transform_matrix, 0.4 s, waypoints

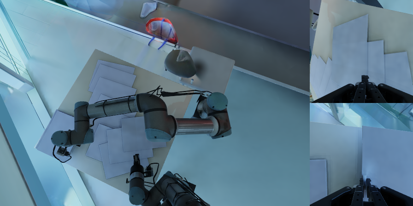R 724 244 55, 16 0 -99, 99 0 16, 9. L 318 176 72, 31 -56 -76, -37 67 -64, 0. Camera 203 170 1373, 11 -25 -96, -93 -38 0
right matrix: -0.005 0.987 0.162 0.724 1.000 0.004 0.004 0.244 0.004 0.162 -0.987 0.055; gripper: 0.009
left matrix: -0.876 -0.367 0.312 0.318 -0.482 0.671 -0.564 0.176 -0.003 -0.645 -0.764 0.072; gripper: 0.000

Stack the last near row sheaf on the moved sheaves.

right matrix: -0.004 0.985 0.171 0.729 1.000 0.003 0.004 0.242 0.003 0.171 -0.985 0.043; gripper: 0.000
left matrix: -0.879 -0.362 0.309 0.319 -0.476 0.673 -0.566 0.176 -0.003 -0.645 -0.764 0.071
